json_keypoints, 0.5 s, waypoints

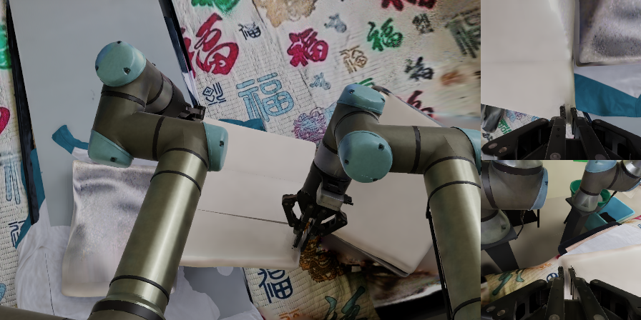R 326 -158 233, -48 46 -75, 53 83 17, 9. L 639 -16 232, 6 -31 -95, 49 84 -24, 9. Camera 91 35 1300, 37 -11 -92, -29 -96 0
{"right": {"points": [383.6, -212.3, 323.2, 318.5, -169.8, 230.7, 334.0, -145.3, 235.6]}, "left": {"points": [632.4, 21.0, 345.6, 646.4, -3.5, 228.1, 632.0, -28.1, 235.2]}}

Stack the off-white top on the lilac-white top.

{"right": {"points": [424.3, -26.5, 281.5, 358.9, 18.7, 191.0, 369.1, 35.7, 194.4]}, "left": {"points": [667.1, 212.1, 306.1, 679.2, 186.1, 189.2, 669.7, 168.7, 193.8]}}
